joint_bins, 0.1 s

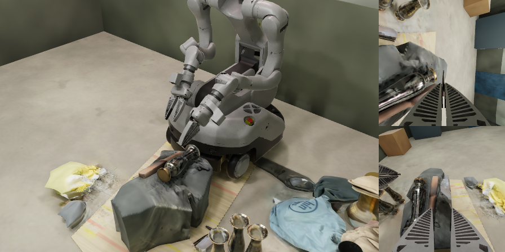R joints -67 0 -24 -140 41 -69 -51, 458 -8 433, 71 17 -68, 9 -98 -15, 40. L joints 62 1 3 -125 -92 -1 58, 590 184 453, 81 -8 -58, 58 -1 81, 5. Camera 1588 1107 1470, -62 -55 -56, -66 75 0

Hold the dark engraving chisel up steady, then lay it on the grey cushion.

128 128 128 128 128 128 128 87 123 133 129 132 128 133 130 3
